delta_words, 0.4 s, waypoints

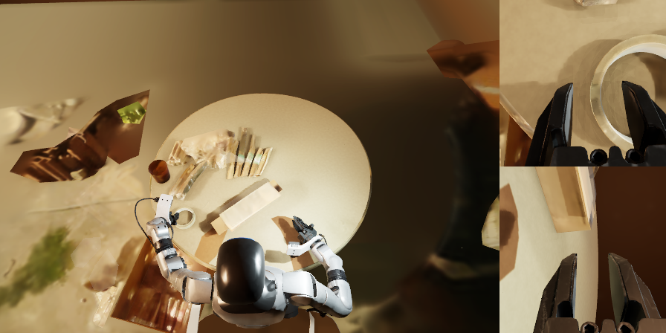R 155 1073 452, -53 15 84, 7 -97 22, 24. L -348 1139 513, 12 75 65, 99 -2 -16, 37. Camera 1171, -2 83 55, 100 2 0

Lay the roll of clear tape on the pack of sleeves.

R tipaway 0 open 1 L right 1 down 16 away 5 cw 1 close 1
